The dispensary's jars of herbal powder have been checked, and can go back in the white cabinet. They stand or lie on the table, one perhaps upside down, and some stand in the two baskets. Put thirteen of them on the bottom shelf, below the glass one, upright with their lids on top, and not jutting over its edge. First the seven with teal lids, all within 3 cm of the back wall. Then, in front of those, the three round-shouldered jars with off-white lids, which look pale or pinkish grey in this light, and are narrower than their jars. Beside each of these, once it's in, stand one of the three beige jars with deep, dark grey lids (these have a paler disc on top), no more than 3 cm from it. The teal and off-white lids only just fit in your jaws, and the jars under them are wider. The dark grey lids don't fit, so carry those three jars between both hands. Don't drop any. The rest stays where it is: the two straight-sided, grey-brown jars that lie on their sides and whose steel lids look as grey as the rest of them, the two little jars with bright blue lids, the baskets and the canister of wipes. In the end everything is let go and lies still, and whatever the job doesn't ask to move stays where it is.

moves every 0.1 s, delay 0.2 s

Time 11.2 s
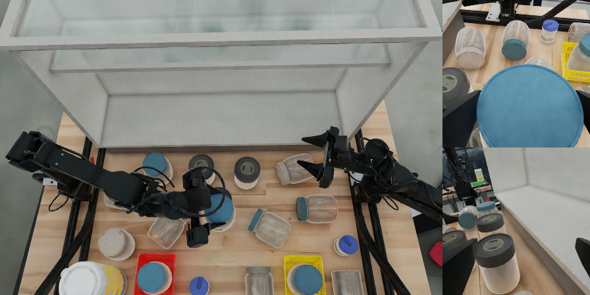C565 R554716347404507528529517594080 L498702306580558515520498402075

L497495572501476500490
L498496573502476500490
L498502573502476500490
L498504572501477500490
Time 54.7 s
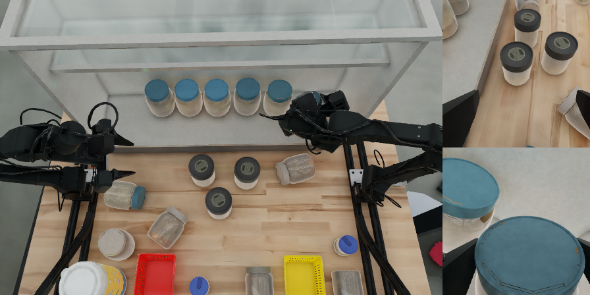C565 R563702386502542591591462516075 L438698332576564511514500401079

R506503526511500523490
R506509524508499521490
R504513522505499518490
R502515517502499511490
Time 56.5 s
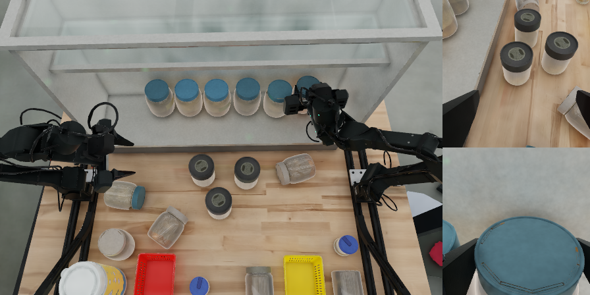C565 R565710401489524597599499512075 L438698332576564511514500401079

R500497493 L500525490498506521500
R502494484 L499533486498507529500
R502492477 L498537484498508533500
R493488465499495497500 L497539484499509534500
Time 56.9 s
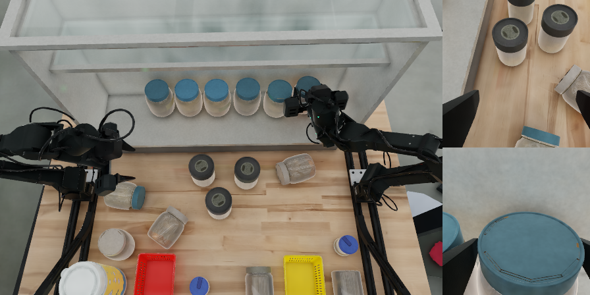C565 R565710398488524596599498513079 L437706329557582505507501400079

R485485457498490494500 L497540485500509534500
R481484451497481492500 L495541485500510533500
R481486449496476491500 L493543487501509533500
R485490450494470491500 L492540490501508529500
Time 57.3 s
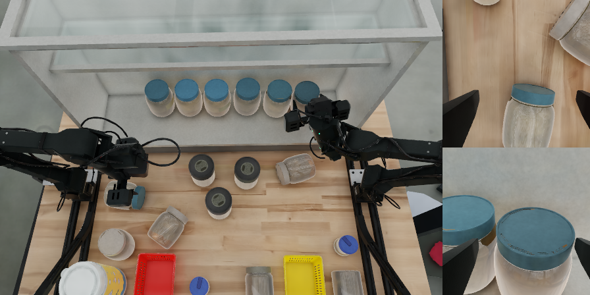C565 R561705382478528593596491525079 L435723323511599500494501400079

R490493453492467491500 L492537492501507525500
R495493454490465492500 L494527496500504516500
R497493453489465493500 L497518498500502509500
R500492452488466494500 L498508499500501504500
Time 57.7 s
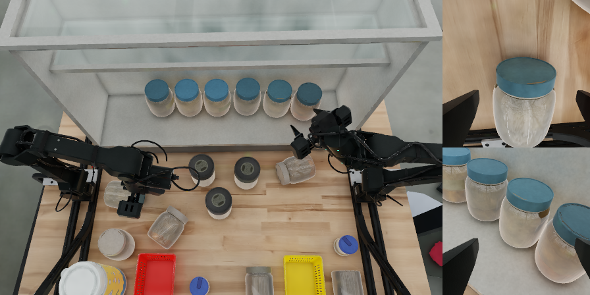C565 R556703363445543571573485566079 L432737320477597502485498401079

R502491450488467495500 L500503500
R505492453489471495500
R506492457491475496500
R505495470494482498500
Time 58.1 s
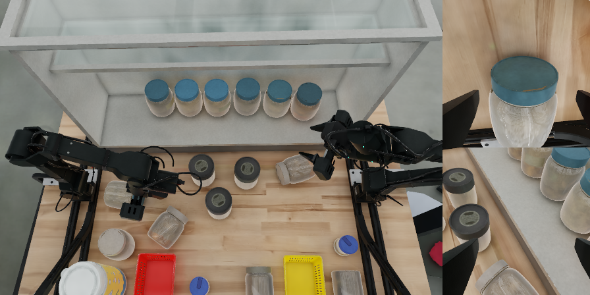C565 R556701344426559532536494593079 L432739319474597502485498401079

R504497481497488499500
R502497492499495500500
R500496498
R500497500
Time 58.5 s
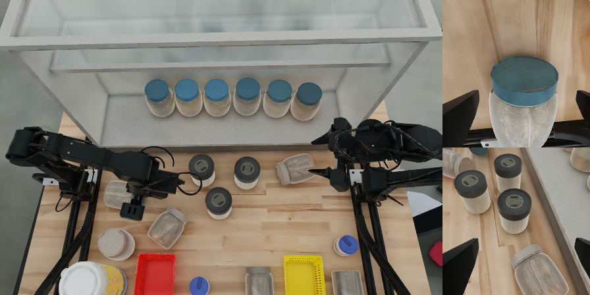C565 R558700334423563515518499598079 L432739319474597502485498401079

hold
R500497500
R499498501
hold
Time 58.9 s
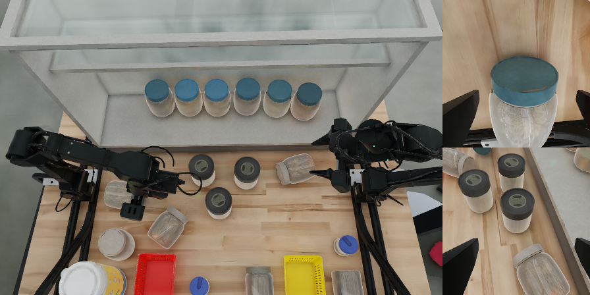C565 R558700334423562515518499598079 L432739319474597502485498401079

hold
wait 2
L497507500
L495513500
L494520501500501500500
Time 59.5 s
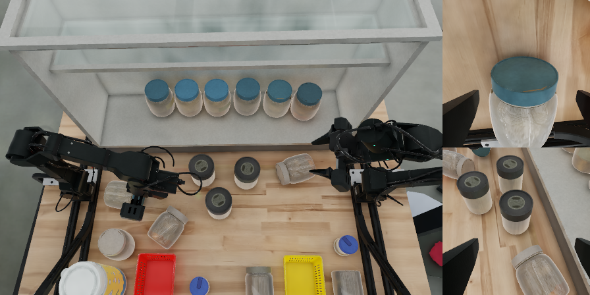C565 R557700335423562515519499598079 L431740320473596502485498401079

L495523501
L495522501
L496518501
L496515500
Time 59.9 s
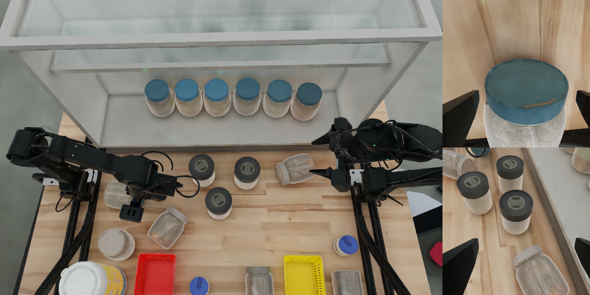C565 R557700335423562515519499598079 L430748320474597502484498401079

L497512500
L498508500
L498506500
L499504500
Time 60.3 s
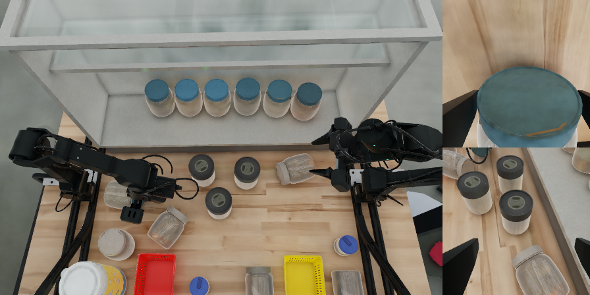C565 R557700335423562515519499598079 L428753320474597502484498401079

L499502500
L500500500500500500460
L499500500500500500460
L500498500500500500460
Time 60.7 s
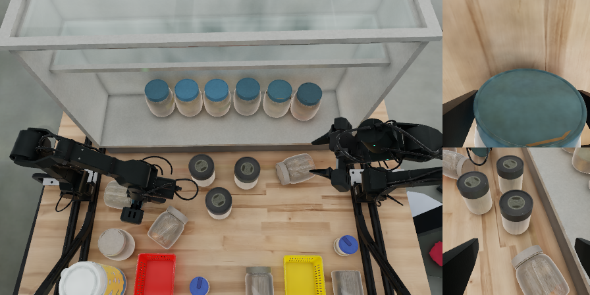C565 R557700335423562515519499598079 L428753320474597502483498401074

L500497500501500500460
L500493500500500500460
L500490500
L500482501
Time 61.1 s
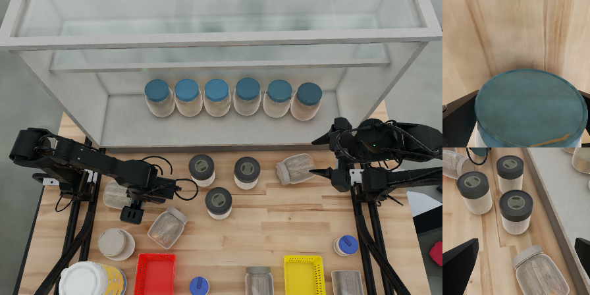C565 R557700335423562515519499598079 L428752320474597502483498401074

L500477500
L499479500
L500485500
L500493500
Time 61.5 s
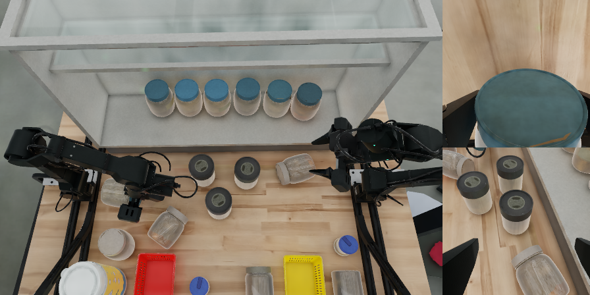C565 R557700335423562515519499598079 L428745320474596502484498401074

L501497500
hold
hold
L501497504502498498490
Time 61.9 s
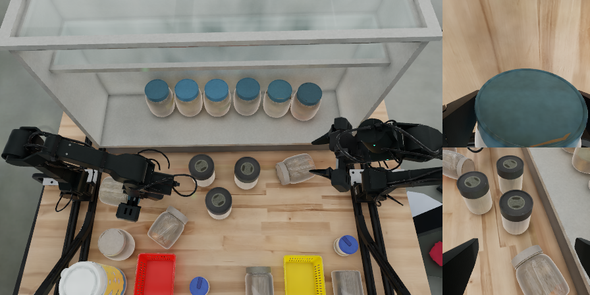C565 R557700335423562515519499598079 L428743320474596502484498401074

L503493509504496496490
L505485521508492490490
L508478531512489485490
L508469541517486481490
L507464546519484479490
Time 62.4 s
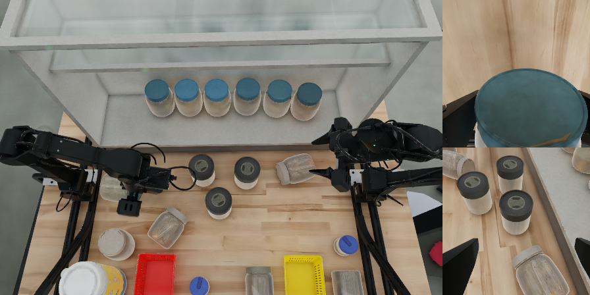C565 R557699335423562515519499598079 L430738327486598510493509401074

L503461548521480482490
L500462548521476487490
L498464547521473492490
L495465546521472496490
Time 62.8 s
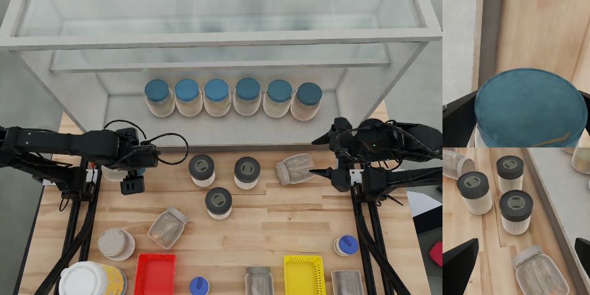C565 R557699335423562515519499598079 L432724346502593537524535409074

L494467544523471497490
L493469543524472496490
L492472543526474492490
L491474542527476489490
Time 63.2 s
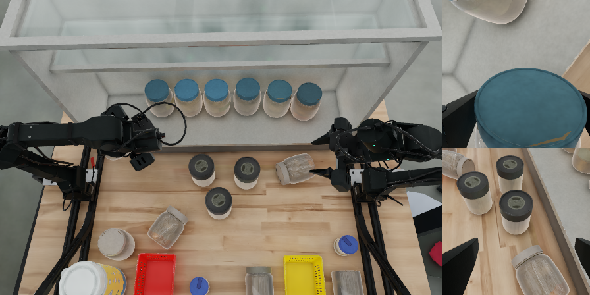C565 R557699335423562515519499598079 L431710366486574565560559446074

L491480538528480483490
L491484535528484478490
L491490529524488476490
L491494526521491475490
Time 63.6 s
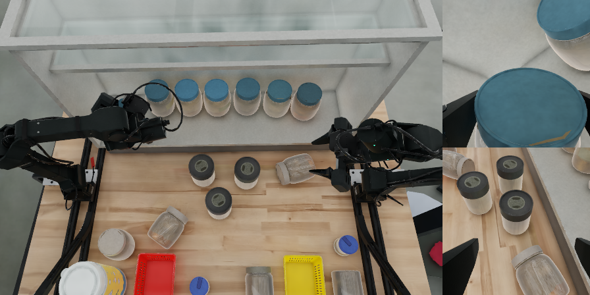C565 R557699335423562515519499598079 L428703380482552583580557482074

L492499522518493475490
L493501520515494476490
L493504520513495477490
L493508520511495477490
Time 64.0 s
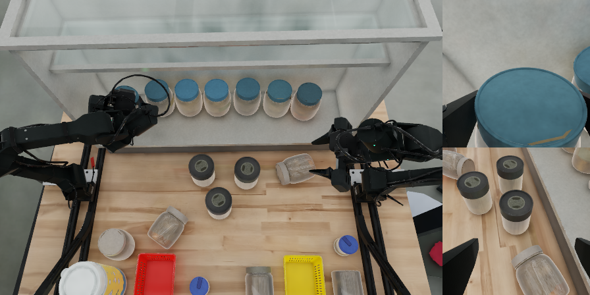C565 R557699335423562515519499598079 L425703389487535593596527503074

L494513519508497483490
L496514518506498487490
L498515513503499494490
L499514509
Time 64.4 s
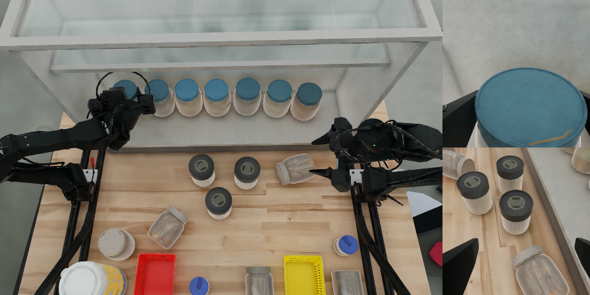C565 R557699335423562515519499598079 L423707397490527596600502510074

L499510504
L500506501
L500503500
L500502500
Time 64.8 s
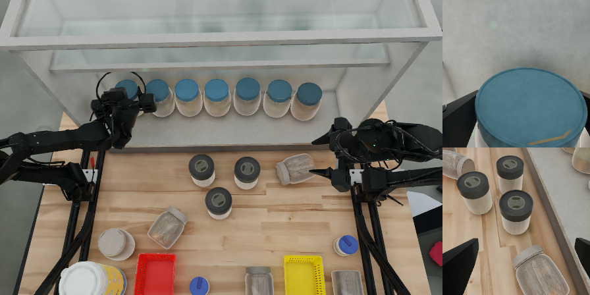C565 R557699335423562515519499598079 L423711399490526596599500510074

hold
hold
R500499506500504500500 L499500500500500500514
R499498511500507501500 L499499500500500500507
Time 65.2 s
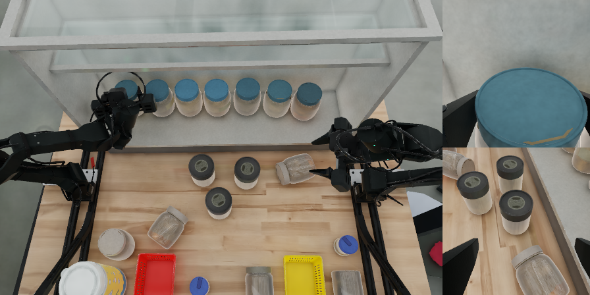C565 R557699335423562515519499598079 L423711400490525596599499511074

R498497525500516501500 L499498499500500500506
R498497536501524501500 L500496500
R498498546501532500500 L500495498
R497498550501536500500 L500496495
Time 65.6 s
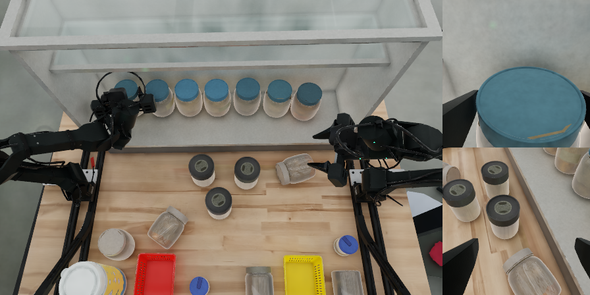C565 R557698343426560530538499593079 L423711399490526596599500510079

R499500551500538500500 L501495490
R500503550500538500500 L502493486
R509508549501538501500 L508491478498506502500
R517511549503537502500 L515489472496511505500
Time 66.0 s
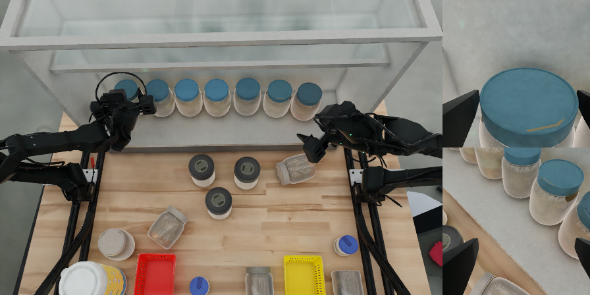C565 R557699363452561563578498562079 L423709396490526596599500510079

R520513544503532503500 L524486466494521508500
R520514539503527503500 L529484462492528509500
R514512527502517502500 L528487459490532510500
R508508517501510501500 L525489458490533509500
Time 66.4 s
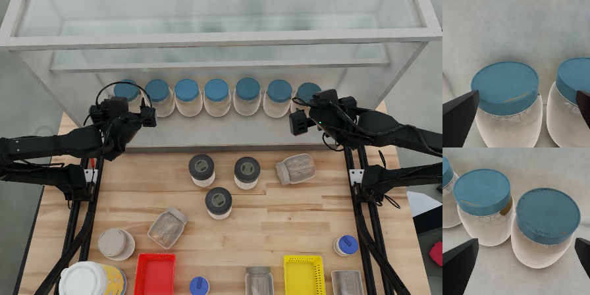C565 R564704381483557580598499521079 L432704383513534593598510483079

R503504507500504501500 L517490457491534506500
R501502502 L511491456492536504500
L505494454492536503500
L502495453492535503500
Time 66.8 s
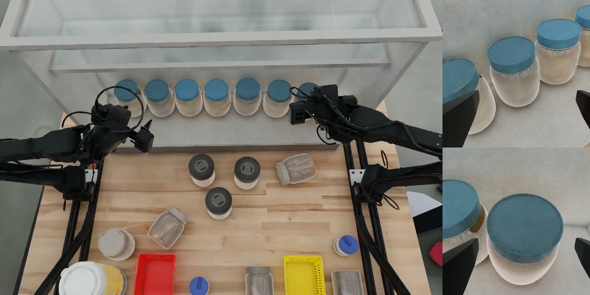C565 R567706385490556582599500513079 L439700363553550569575512434079

L500496451493534504500
L499495450493534504500
L499496454493530504500
L498497459494526503500
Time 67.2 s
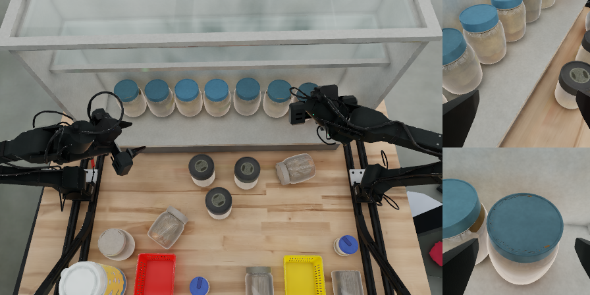C565 R567706385490556582599500513079 L439699345572559537541506409079

L498498472497517503500
L498498482498511502500
L499499493499505500500
L500499498
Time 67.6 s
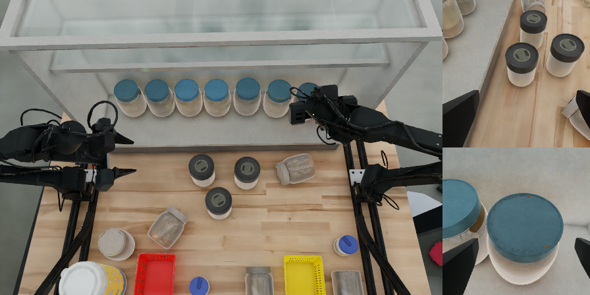C565 R567706385490556582599500513079 L438698333576564512515500401079

hold
hold
hold
R499503506
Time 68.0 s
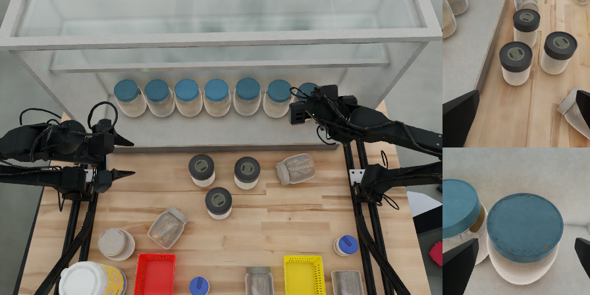C565 R567706385490556582599500512079 L438698332576564510514500401079

R499507512
R498509516
R497508516501500500500
R497506515
R498505512
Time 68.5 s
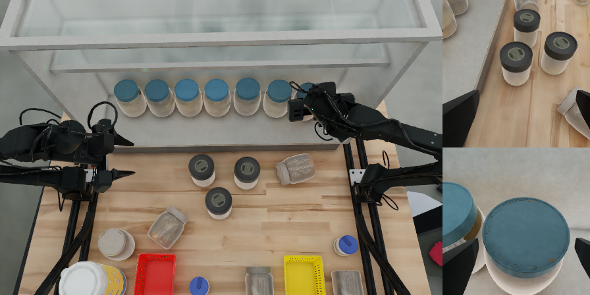C565 R566709390490556582599500512079 L438698332576564510514500401079

R499504509
R499504506
R499502504
hold
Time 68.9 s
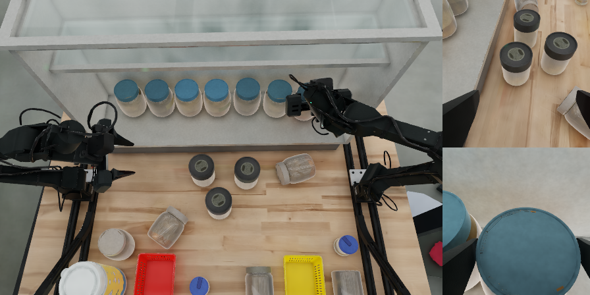C565 R566711394490556583599501512079 L438698332576564510514500401079

R500500500500500500460
R500500499500500500460
R500497500500499500460
R500496500500499499460
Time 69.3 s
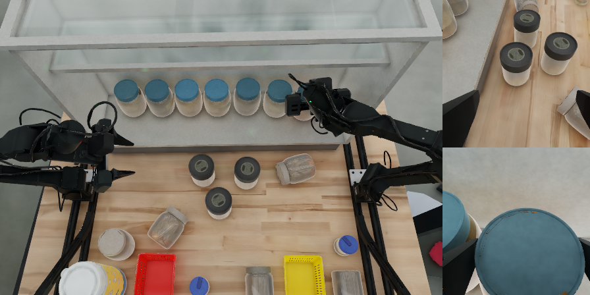C565 R565711395490556582599500512077 L438698332577564511514500401079

R500492500500500500460
R500489500
R500493500
R500497500
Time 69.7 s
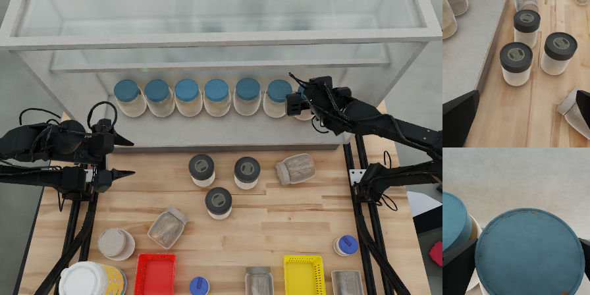C565 R566709394490556582599499513077 L438698332577564511514500401079

hold
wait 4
R500496500500501500490
R501493500500502499490
R502494502502506496490
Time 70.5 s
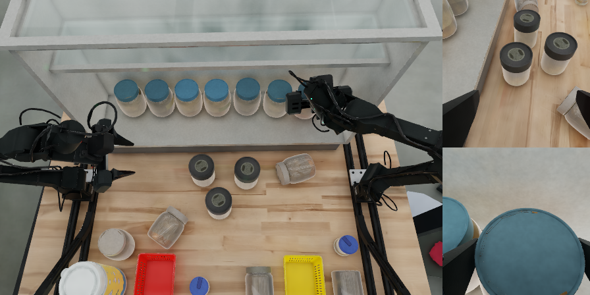C565 R566708394490556582599499513077 L438698332577564511514500401079

R504495505505509495490
R503502511502505499490
R500509516498498504490
R498513514497496504490
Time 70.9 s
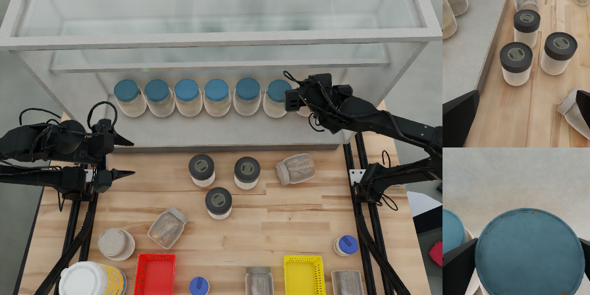C565 R567706397500553585600495503077 L438698332576564511514500401079

R498513508498497502490
R500509504
R500507501
R499503500
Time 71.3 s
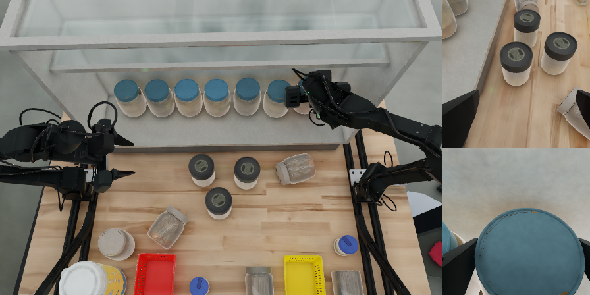C565 R567711401494556583600500507077 L438698332576564511514500401079

hold
hold
hold
hold
